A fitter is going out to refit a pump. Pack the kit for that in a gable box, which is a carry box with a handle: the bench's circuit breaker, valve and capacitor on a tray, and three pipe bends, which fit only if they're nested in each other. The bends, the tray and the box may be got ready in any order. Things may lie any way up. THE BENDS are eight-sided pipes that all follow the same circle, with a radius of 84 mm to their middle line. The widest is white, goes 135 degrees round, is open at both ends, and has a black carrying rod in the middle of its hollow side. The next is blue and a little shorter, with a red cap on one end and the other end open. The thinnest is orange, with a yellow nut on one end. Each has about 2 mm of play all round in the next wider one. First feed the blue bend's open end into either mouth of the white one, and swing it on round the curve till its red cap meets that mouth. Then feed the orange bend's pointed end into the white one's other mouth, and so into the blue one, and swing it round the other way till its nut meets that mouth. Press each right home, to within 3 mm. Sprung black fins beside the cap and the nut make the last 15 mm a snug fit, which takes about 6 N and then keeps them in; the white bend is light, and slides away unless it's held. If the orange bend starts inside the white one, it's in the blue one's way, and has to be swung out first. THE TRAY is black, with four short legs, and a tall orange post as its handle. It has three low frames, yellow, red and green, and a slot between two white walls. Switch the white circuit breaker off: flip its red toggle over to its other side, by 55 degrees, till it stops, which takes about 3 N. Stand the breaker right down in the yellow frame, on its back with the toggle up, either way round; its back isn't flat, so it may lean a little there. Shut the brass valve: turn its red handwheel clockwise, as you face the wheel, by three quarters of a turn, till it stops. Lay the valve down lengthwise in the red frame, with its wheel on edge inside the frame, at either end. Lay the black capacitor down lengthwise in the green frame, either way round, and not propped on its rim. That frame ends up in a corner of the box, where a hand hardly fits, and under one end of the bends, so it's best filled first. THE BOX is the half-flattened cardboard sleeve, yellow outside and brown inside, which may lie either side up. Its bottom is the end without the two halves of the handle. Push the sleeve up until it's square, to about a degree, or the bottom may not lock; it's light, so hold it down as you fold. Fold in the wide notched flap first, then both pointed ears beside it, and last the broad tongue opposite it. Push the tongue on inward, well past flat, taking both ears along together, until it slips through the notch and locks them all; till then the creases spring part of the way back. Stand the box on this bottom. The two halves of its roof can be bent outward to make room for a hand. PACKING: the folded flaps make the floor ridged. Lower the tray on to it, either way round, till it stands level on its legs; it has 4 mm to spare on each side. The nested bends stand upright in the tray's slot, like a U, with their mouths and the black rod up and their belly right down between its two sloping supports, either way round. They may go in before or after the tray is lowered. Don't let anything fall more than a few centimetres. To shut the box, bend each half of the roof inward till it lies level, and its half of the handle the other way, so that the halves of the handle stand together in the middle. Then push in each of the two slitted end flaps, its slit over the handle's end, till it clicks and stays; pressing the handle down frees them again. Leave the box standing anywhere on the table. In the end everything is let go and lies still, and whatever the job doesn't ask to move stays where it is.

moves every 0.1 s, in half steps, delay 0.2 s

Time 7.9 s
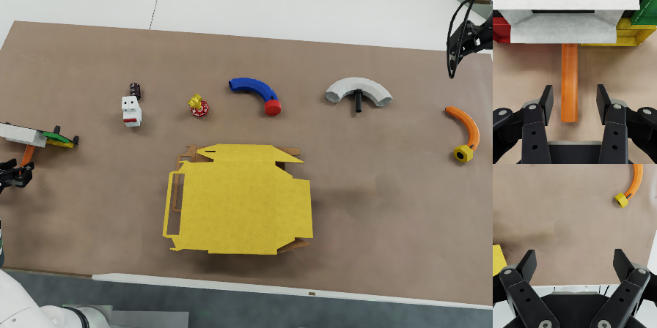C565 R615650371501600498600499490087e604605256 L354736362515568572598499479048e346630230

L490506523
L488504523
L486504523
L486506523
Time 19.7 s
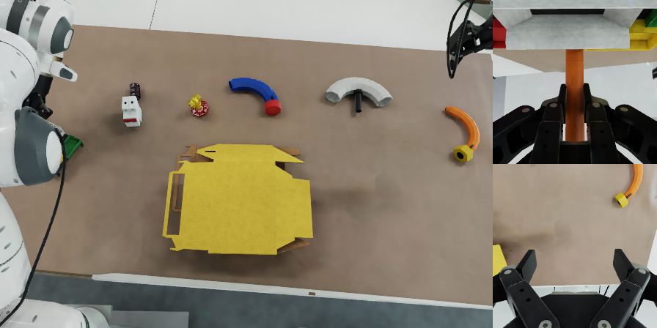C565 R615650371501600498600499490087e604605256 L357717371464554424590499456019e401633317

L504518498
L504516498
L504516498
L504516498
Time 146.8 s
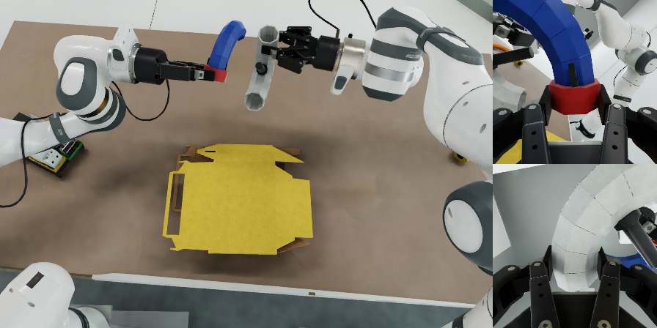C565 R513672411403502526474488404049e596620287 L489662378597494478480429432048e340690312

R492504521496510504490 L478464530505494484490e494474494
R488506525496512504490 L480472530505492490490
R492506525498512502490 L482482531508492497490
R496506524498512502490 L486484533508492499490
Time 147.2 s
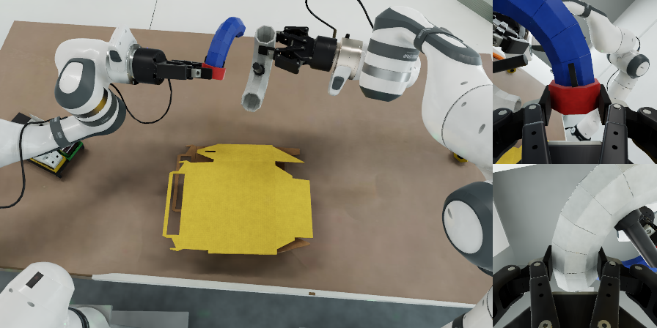C565 R511671410403501525475487404049e596620287 L488659377597487477475430433048e340689312

R500506522498510502490 L486484533508492499490
R504506520498510502490 L488482533508492499490
R504506520496510502490 L486482533506492498490
R504508520496510502490 L486482533506492498490
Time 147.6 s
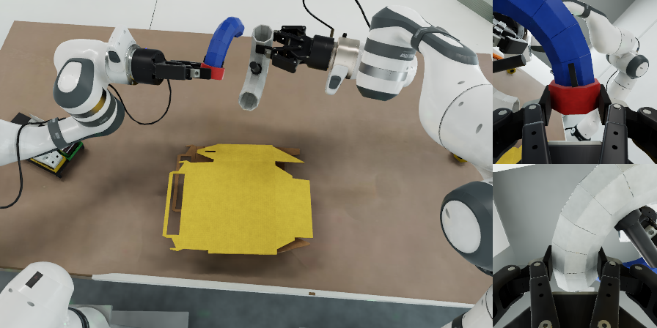C565 R510671411403501525475487404049e595620288 L488659377597487478475430433048e339688311

R504508520496510502490 L486482533506492498490
R504508520498510502490 L486484533508492497490
R503508518498510502490 L486484533508492497490
R503508518498510502490 L488484529506494500490
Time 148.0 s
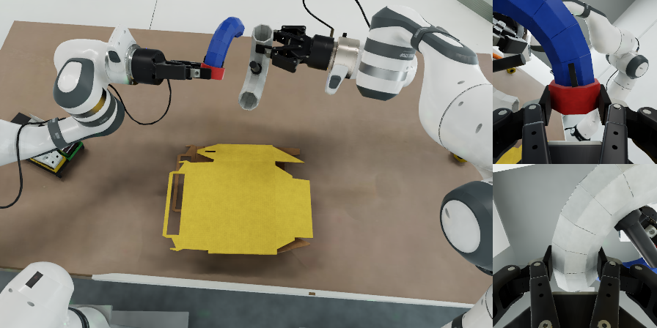C565 R510671411403501525475487404049e595620288 L488659377597487478475430433048e339688311

R503506518498510502490 L490484527506494500490
R503506518498510502490 L492484527504494500490
R503506518498510502490 L492484525504494498490
R503508518498510502490 L492484525504496498490
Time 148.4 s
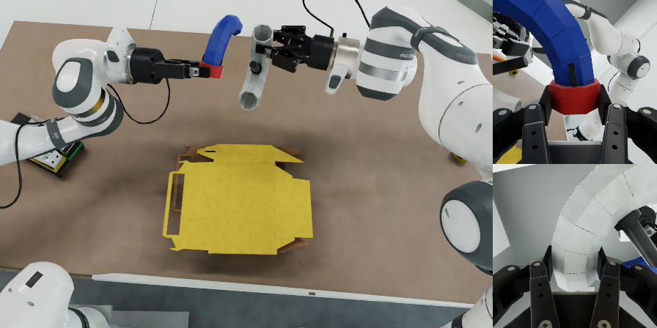C565 R510671411403501525475487404049e595620288 L487659378597487479476431432048e339687311

R503508518498510502490 L492484523506496498490
R503508514498510502490 L492484523506496498490
R503506514498508502490 L492484523506496498490
R503504512500508502490 L492484523504496498490
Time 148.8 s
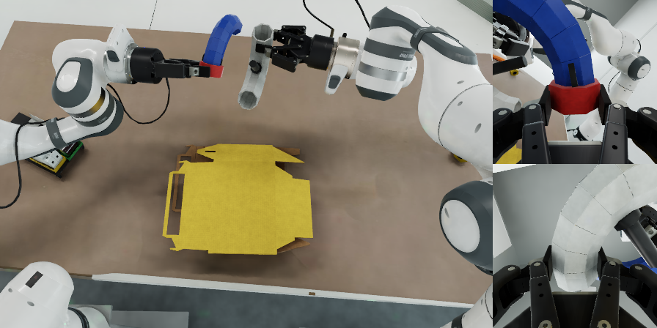C565 R510672412404501527474486405049e595620288 L487659379597487479476431432048e339687311

R503504512500508502490 L492484523504496498490
R503504512500508502490 L494484523
R503506510500508502490 L494484521
R503506510500506500490 L494484521
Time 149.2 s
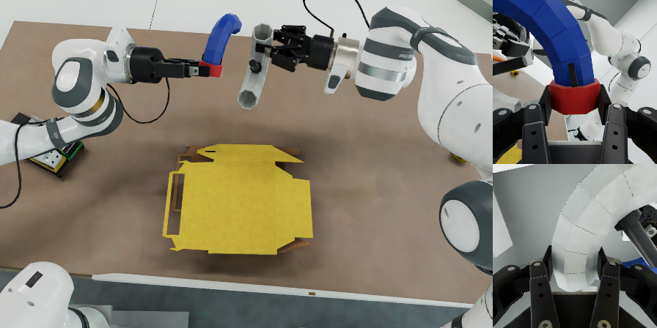C565 R510672412404500527473486405049e595620288 L487659379597487480476431431048e339687311

R503506510500506500490 L494484521
R503506510500506500490 L494484521
R503506510500506500490 L494484521
R503506510500506500490 L495488516
R503506510500506500490 L499492510
R503504510500506502490 L502496504
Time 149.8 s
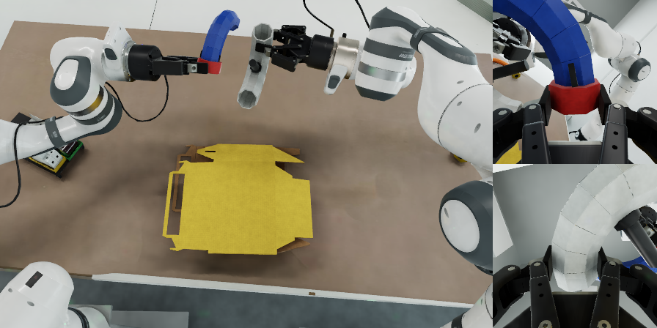C565 R510672412404500527473486405049e595620288 L486658380597487480477432431048e339687311

R502504506 L504500502
R502504504 L504500502
R504502502 L504500502
R504502502 L504500502
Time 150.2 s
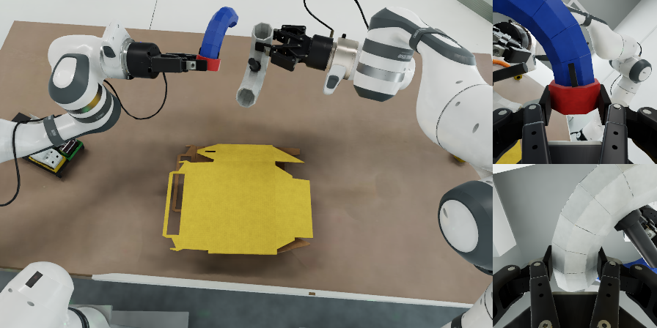C565 R510672413404500529471485405049e595621288 L486657381597487481477432430048e339686311

R504502502 L504500502
L504500502
hold
hold
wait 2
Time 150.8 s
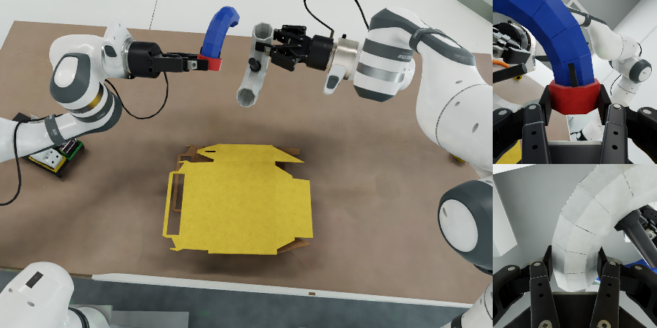C565 R510672413404500529471485406049e595621289 L486657382597487481477433430048e339686311

hold
hold
hold
hold
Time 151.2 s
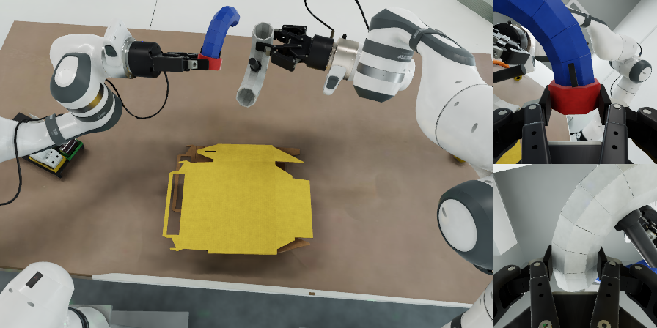C565 R510672414405500530471486406049e595621289 L487657382597487481477433430048e340686312

L514500493
L529500488502500500490
L545500483e515468513
L555500482e517458515
L559506481
L557512482504496506490
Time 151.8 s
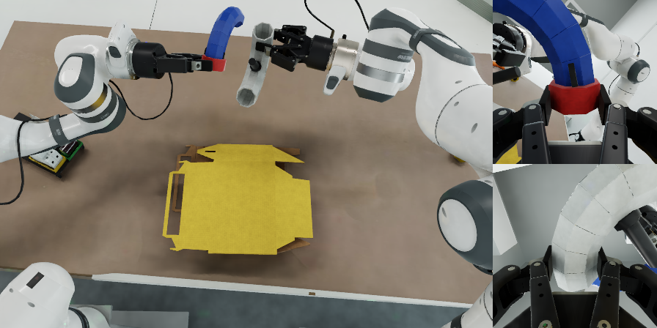C565 R510673414405500530471486406049e595621289 L490656380597485480475433430048e341686313

L541512485502496506490
L533510487502496504490e508462503
L525510488e506462500
L523512490502496504490
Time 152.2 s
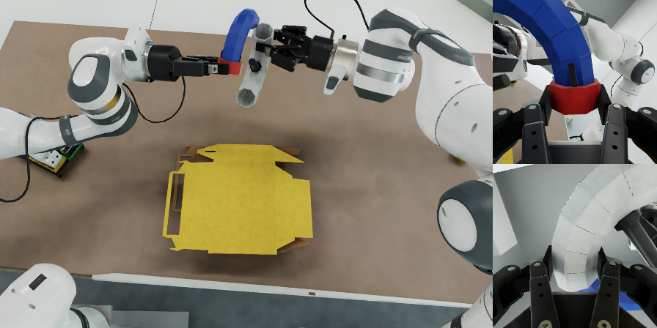C565 R510673414405500530471486406049e595621289 L498656378597485479475434429048e344681316

L523514490503496508490
L519514492500496506490
L519512492500496504490
L519512490e506474500
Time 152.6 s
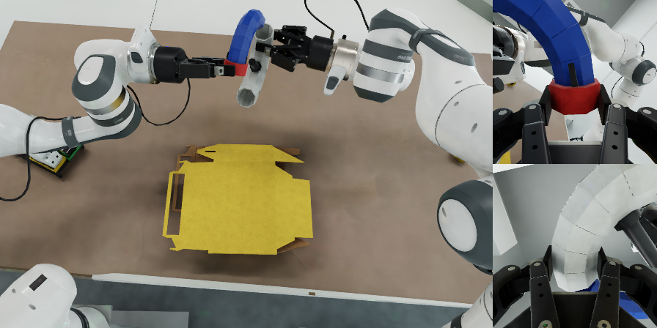C565 R510673414405500530471486406049e595621289 L500655377597485480475435428048e346678317

L521510490e506472500
L515512491
L512514493500496506490
L506514496500496506490
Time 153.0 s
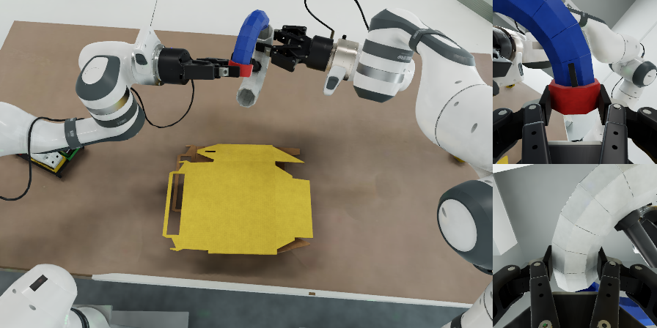C565 R510673414405500530470486406049e595621289 L503655376597484480474435428048e347676317

L504514496500496506490
L504512496
L502512496
L502512496
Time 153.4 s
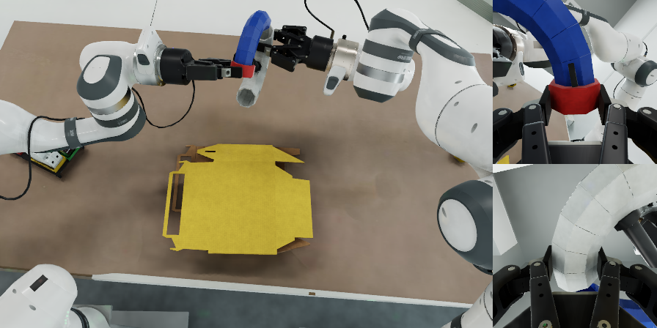C565 R510673414405500530470486406049e595621289 L504655376597486480476435428048e347674317

L502512496
L502512496
L502512496
L502510496
L500508496
L498504496
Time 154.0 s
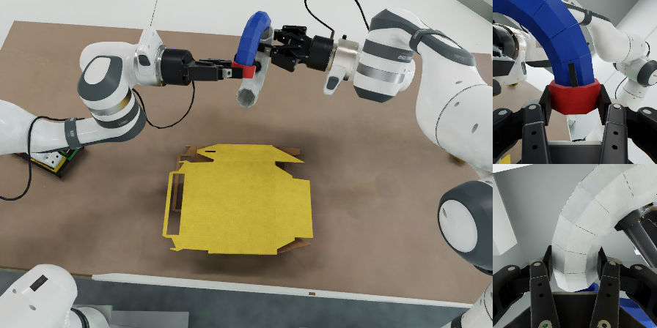C565 R510672413405500530471486406049e595621288 L504656376597487481477435428048e347674317

L496502498
L494502498
L494502498
L494502498
L496502498
L496502498
L496502498
L498498502494500500490
L500498504490500503490
L504496506488500503490
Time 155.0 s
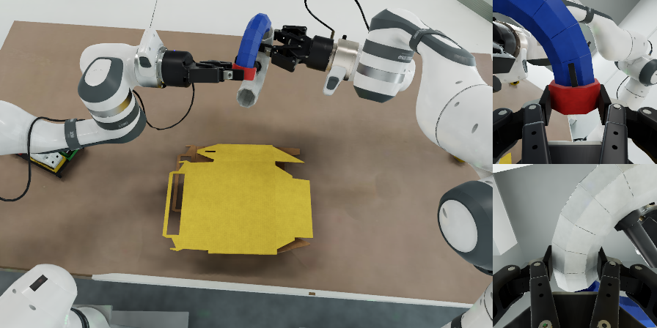C565 R511672413405500530470486406049e595621288 L504657376597487482478435428048e347673317

L507496508486500505490
L507492510483500507490e508468499
L507490512481500508490e510464499
L507486514479502510490
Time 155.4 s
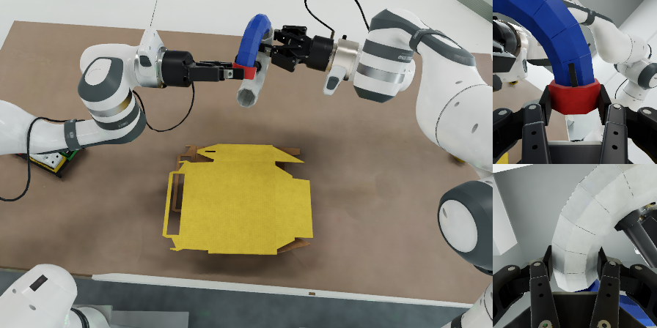C565 R511672413405500530470486406049e595621288 L504657376598487482478432430048e347672317

L505484516479502510490
L503482518479502508490
L503480518479502508490
L503478518476502506490
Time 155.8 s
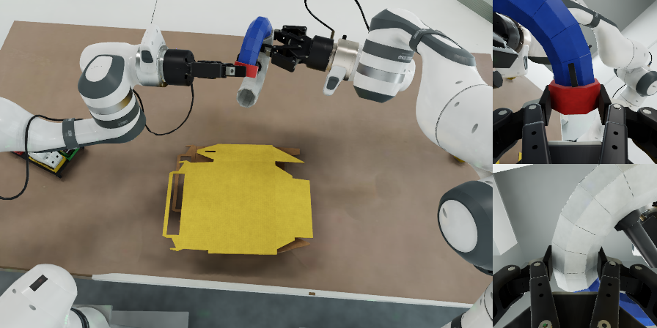C565 R511672413405500530470486406049e595621288 L505657377598489484481425437048e348668316

L503478516476502506490
L505478518472502506490
L508478521471502508490
L508480519473502508490
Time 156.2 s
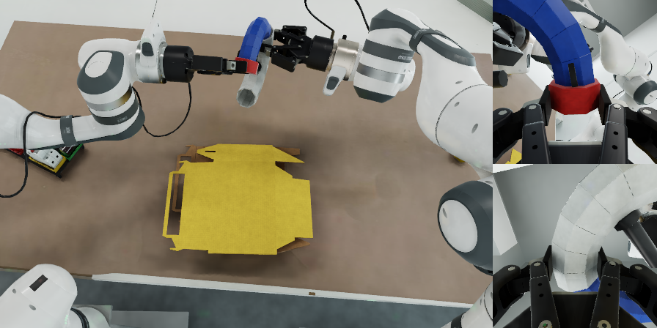C565 R511672413405500530471486406049e595621288 L505656379598490485484419444048e349664316

L508482521471504508490
L510484523469504508490
L508486521473504508490
L507490517480504506490
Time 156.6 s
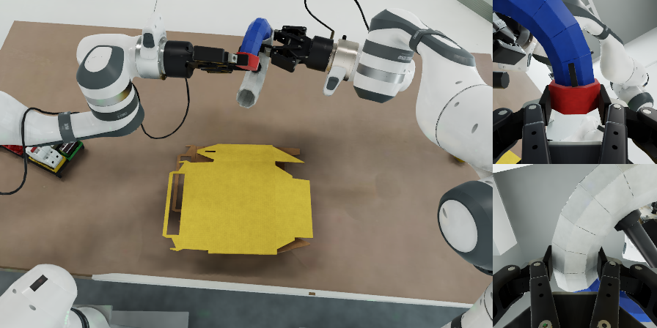C565 R510673413405500530471486405049e595621288 L506654380599492487487412455048e350660315

L505494514486504503490
L505494510490504501490
L505494510492504501490
L503494508492504501490
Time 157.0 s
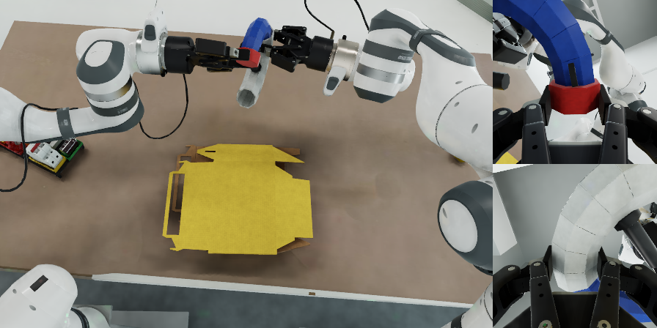C565 R510673413405500530471486405049e595621288 L506654382599494487489408461048e352657315

L503494508492504501490
L503494508494504500490
L503494508494504500490
L505494510490504501490
L505492510488504503490
L508488519474504506490
L510484527463504511490
L513484533455504513490
L515486537451502516490
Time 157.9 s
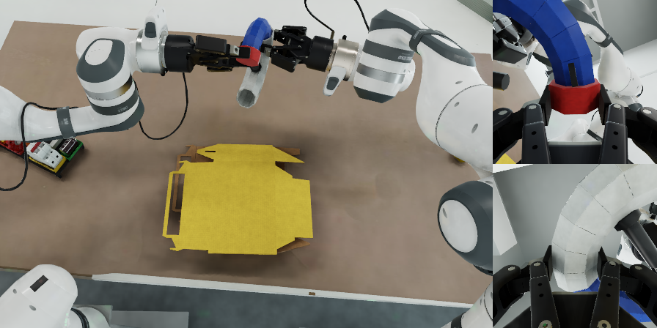C565 R510673413405500530471486405049e595621288 L507653383599494488490406467048e352656315

L517488537449502518490
L517492537449504518490
L517496539449504518490
L515498539449504518490
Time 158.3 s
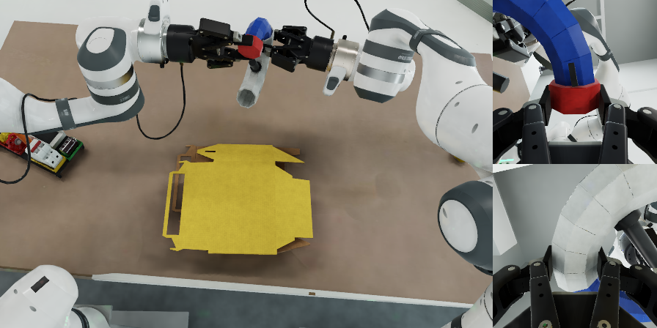C565 R511673413405500530471486405049e595621288 L508651387599496489495401486048e356651315

L515498539447504516490
L515502537447504516490
L515506537447504516490
L515510537447504518490
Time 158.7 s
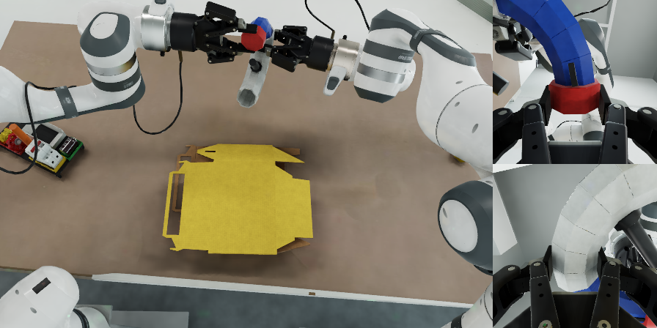C565 R511672413405500530470486406049e595621288 L509650392599502489503401513048e362644315

L515514535447504518490
L515516535447502518490
L515520533447502518490
L513524533445502516490
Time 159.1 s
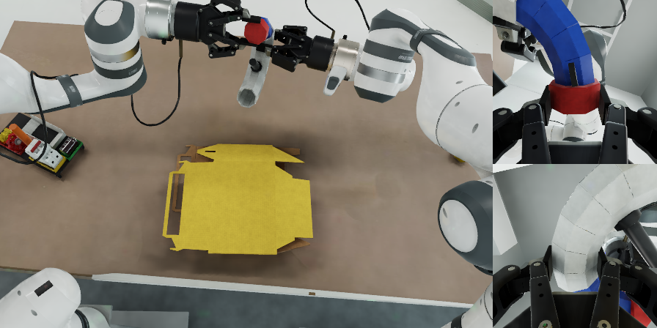C565 R511672413405500530470486406049e595621288 L511651397599506487510407536048e369640315

L513526533445504516490
L510526531445504516490
L510528531445504516490
L510532529445504516490
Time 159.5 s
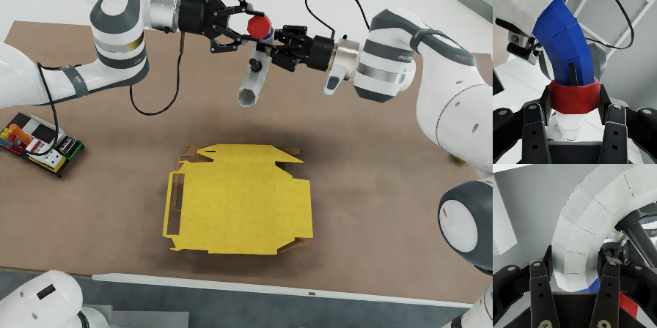C565 R511672413405500530470486406049e595621288 L513652402598510486516419557048e375639317

L510528519461504513490
L509528517463504513490e537510517
L507530515463504513490
L507532515463504513490
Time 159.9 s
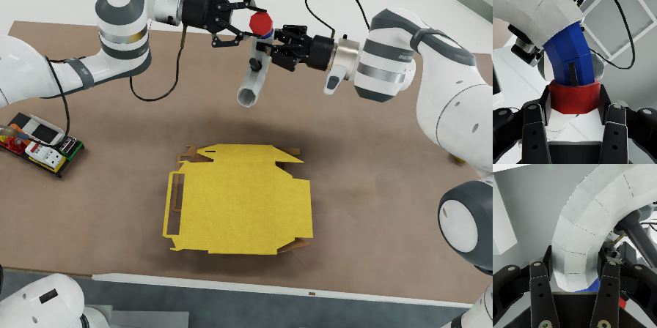C565 R511672413405500530470486406049e595621288 L514654405598512483521434572048e380639319

L507530515463502513490
L507532515463502511490
L505534516463502511490
L505534512467504511490
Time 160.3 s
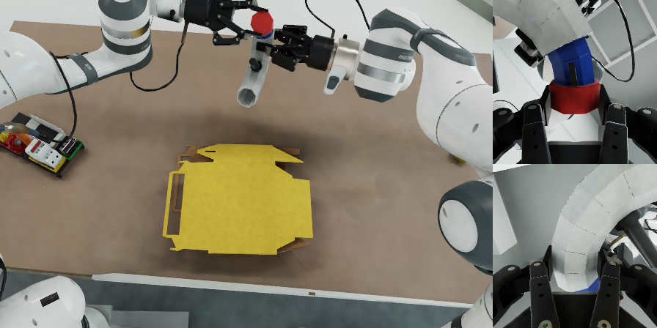C565 R511672413405500530470486405049e595621288 L514656407597514481523444579048e384639320

L505530508475504508490
L504528504480504506490
L504526502484504505490
L504526500486504503490
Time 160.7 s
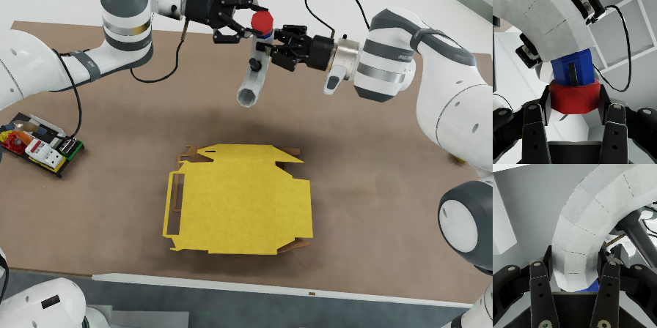C565 R511672413405499530470486405049e595621288 L514657409597516480525454585048e386640321

L504526500486504503490
L504526500486504503490
L504526500486504503490
L504526500486504503490
L504526500486504503490
L504522500490504503490
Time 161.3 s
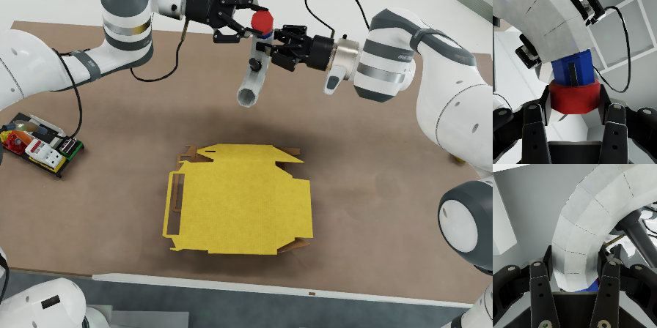C565 R511672413405499530471486405049e595621288 L514657409597516480525455586048e387640321

L504518502494502500490
L502512502
L500510502
L500508502
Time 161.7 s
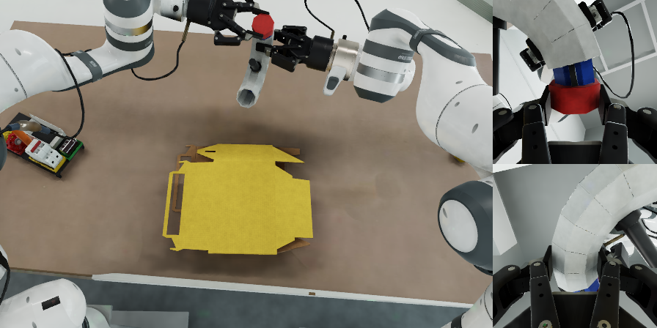C565 R511672413405500530471486406049e595621288 L515659408596517479526459587048e387641322

L500508502
L500508502
L500508502
L500508502
L502506502
L502504502
R500496500 L502504500
R500494500 L504502500
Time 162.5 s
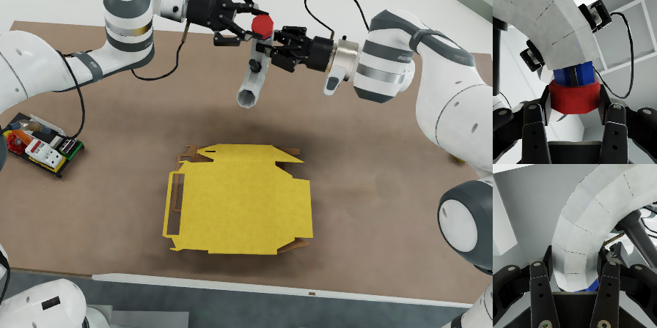C565 R511673413405500530471485406049e595621289 L515660409596516478526460588048e387641322

R500494500 L504502498
R500494500 L504502498
R500494500 L504508504492502505490
R500494500 L507514512483502507490
R500494500 L507522515471502510490
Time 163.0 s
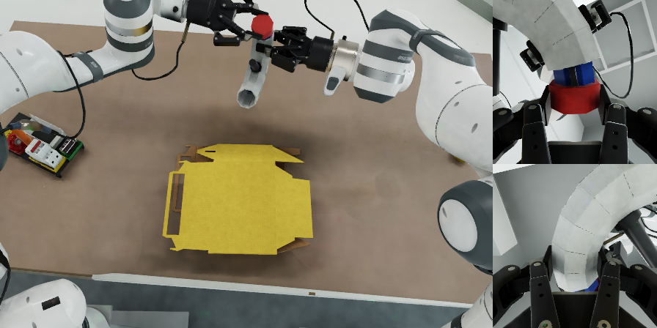C565 R511673413405500530471485406049e595621289 L515660409596515478526461588048e388642323

R500496500 L507526517465500513490
R500494500 L505524512475500510490
R500494500 L505520508485500507490
R498480496 L502526506494500504490
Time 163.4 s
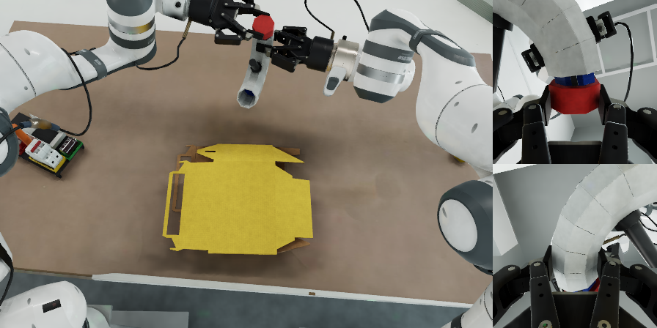C565 R511673413405500530470485406049e595621289 L515662410596516475528475593048e390645325

R496466494 L503536508
R495452490 L503548508
R495438488 L503560510
R493424485 L503572510
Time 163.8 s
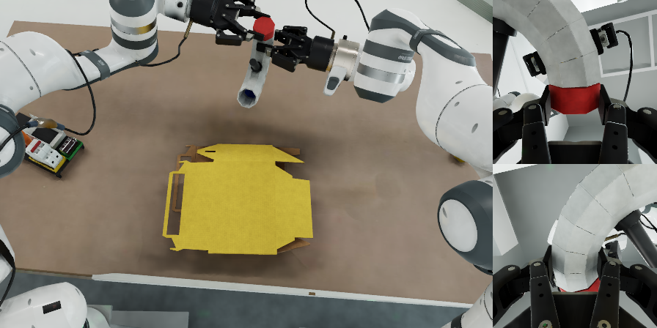C565 R511673414405500530470485406049e595621288 L516664411595515474528480594048e391647326

R490410481 L503586512502500506490
R488408479 L503584510505500508490
R486406477502496504490 L503582508505500508490
R486406477504496506490 L500582506507498510490
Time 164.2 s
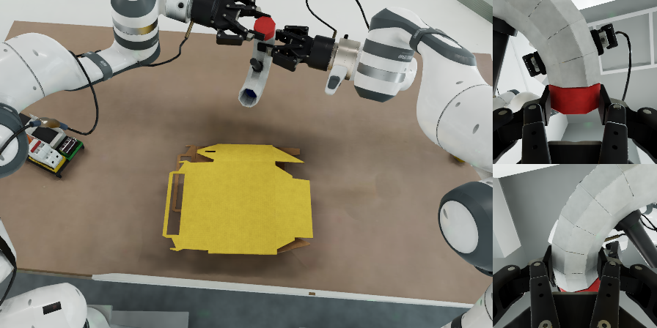C565 R512674414405503532468485406049e595620288 L516664412596513474529481594048e391648327

R484404475505494508490 L500582506507498512490
R484404475505494508490 L500582504507498512490
R484404475505494508490 L500582504507498512490
R484418477503494510490 L498568502507498512490
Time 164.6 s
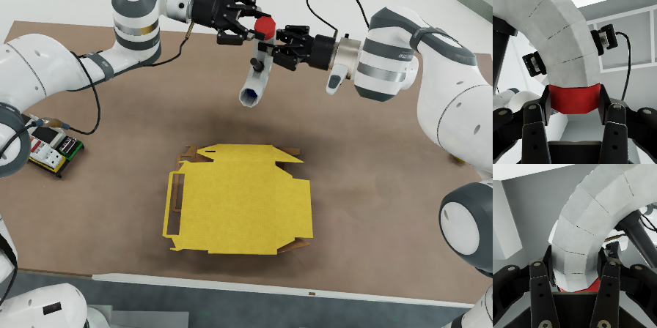C565 R512674414405504532467486407049e595620288 L516664412596511473529481594048e392649327

R484430479503494510490 L498556500507498512490
R485440481503494510490 L498548498507498512490
R487448483503494510490 L498540498507498512490
R487454483503494510490 L498532496507498512490
R487454483503494510490 L498532496507498512490
R487460485503494510490 L498528496507498512490
R487466487503494510490 L496522496507498512490
R487472487503494510490 L496516494507498512490
R487478489503494510490 L496510494507498512490
R487480489503494510490 L496510494507498512490
R487482491503496508490 L496510494507498512490
R487482491503496508490 L496510494507498512490
R487482491503496508490 L496512494507498510490
R489482491503496508490 L496512494507498510490
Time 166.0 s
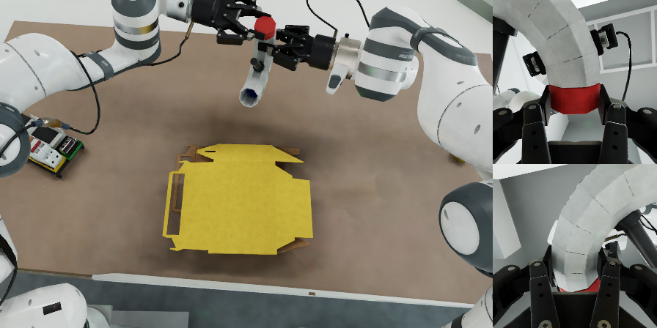C565 R512673414405504532468486406049e595620288 L516664412595512473529481594048e392649327

R489482491503496508490 L496512494507498510490
R489482491503496508490 L496512494507498510490
R489482491503496508490 L496512494507498510490
R489484491503496508490 L496512496505498510490
R489486491502496506490 L496514496505498508490
R491488493502496504490 L496516496503498508490
R491490493 L498518498502498506490
R491490493 L498518498502498506490
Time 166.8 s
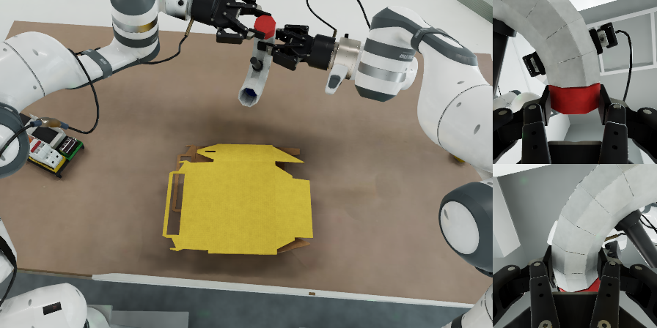C565 R512672414405502531469485406049e595620288 L516663412595514473530479593048e392648327

R491490493 L498518498502498506490
R491490493 L498512498500498504490
R491490493 L500504500500500502490
R492490495 L500504500500500502516
R494492494 L500504502500498502516
R494492496 L500506502500498502516
R496496498 L502506502500498500513
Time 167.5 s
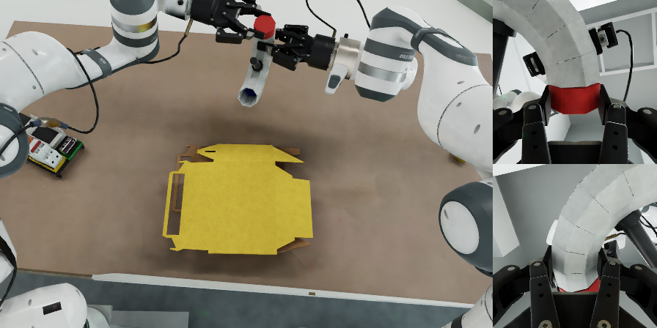C565 R511672413405501530470485406049e595620288 L516663411595514472530480593050e392648327

R504508506
R507508508 L502504502
R507508508 L502504502
R507508508 L502504502
R507508508 L502504502
R507508508 L502504502
R507508508
R506506506 L473496508
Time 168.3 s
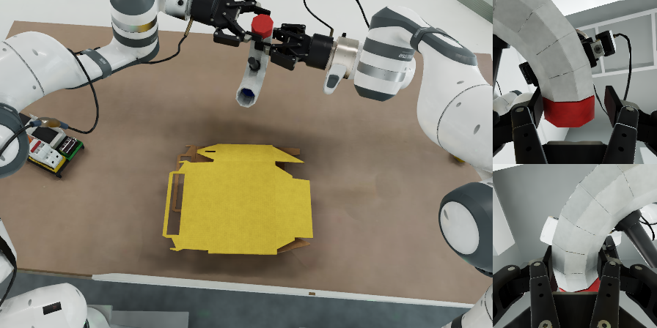C565 R510670412404499528472485405049e595620288 L516663412595514473530480593064e392648327

R504504504 L443490512
R504504504 L424492508508496505500
R504504502 L414494499517492513500
R502504502 L428498477528488522500
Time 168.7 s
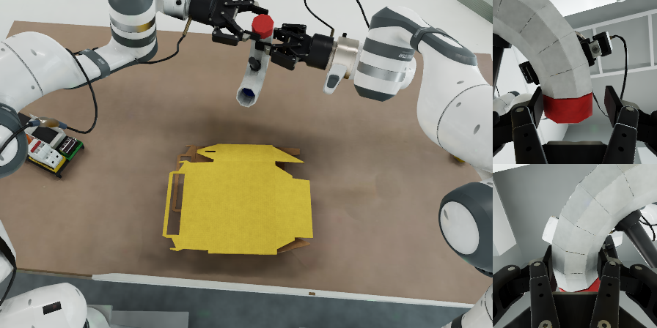C565 R510671413404500529471485405049e595620288 L514664413596515474528480594064e390647326

R502506500 L448498456534484529500
R504506500 L471504438539482535471
R504506500 L482514427539482539471
R504506500 L486522427539482539471
